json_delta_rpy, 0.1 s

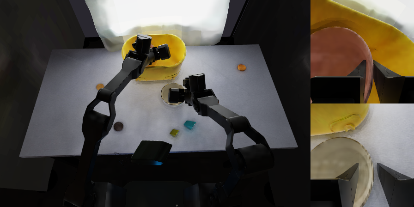R 450 -142 49, 63 19 -75, 7 -98 -19, 29. L 640 -3 117, 79 -32 -53, -8 -90 43, 7. Camera 7 -20 800, 46 2 -89, 1 -100 -1

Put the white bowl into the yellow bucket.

{"right": {"grip": 0.00}, "left": {"position": {"x": 0.0, "y": -0.5, "z": 0.8}, "grip": 0.28}}
